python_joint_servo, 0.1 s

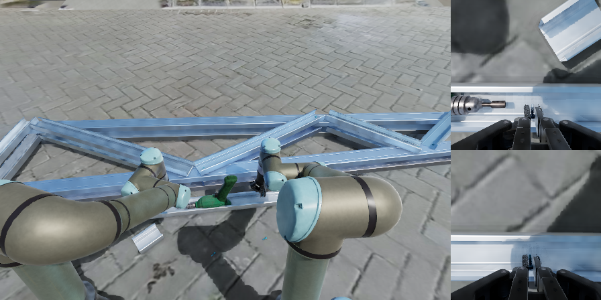R joints 91 -72 113 -132 -91 -4, 523 -168 57, 0 0 -100, -9 100 0, 9. L joints 70 -79 122 -134 -90 -24, 483 271 59, 0 0 -100, -9 100 0, 9. Camera -112 15 985, 71 -1 -71, -3 -100 -1
right.servo_j([1.583, -1.260, 1.978, -2.301, -1.580, -0.068])
right.gripper.move(0.009)
left.servo_j([1.224, -1.378, 2.132, -2.335, -1.576, -0.424])
left.gripper.move(0.009)

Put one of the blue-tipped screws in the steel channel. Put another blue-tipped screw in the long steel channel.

right.servo_j([1.581, -1.219, 2.004, -2.367, -1.580, -0.071])
right.gripper.move(0.000)
left.servo_j([1.222, -1.327, 2.155, -2.408, -1.576, -0.427])
left.gripper.move(0.000)
